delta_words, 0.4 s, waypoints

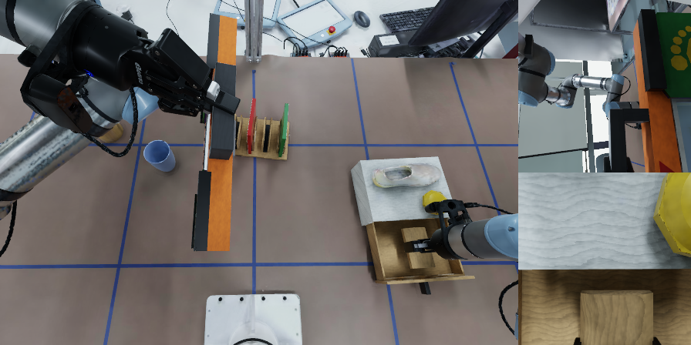R 471 760 58, 0 100 1, 100 -1 6, 66. L -35 272 188, 90 30 -31, -28 95 10, 15. Camera 820, 2 94 35, 100 -2 0

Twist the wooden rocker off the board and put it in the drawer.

R left 2 down 11 tipaway 0 close 40 L right 0 close 15
